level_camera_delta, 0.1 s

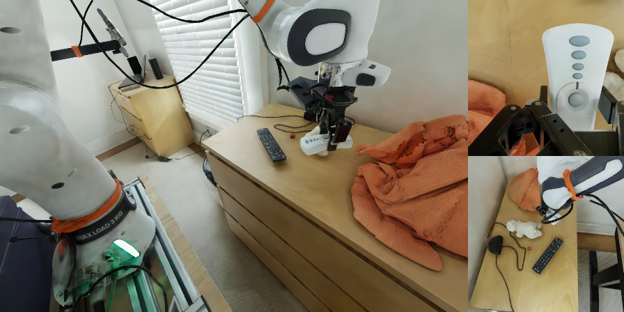R 214 329 435, 0 100 0, -2 0 100, 55. Camera 427, -9 61 79, 99 15 0

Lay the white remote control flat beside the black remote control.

R499500499500500500460
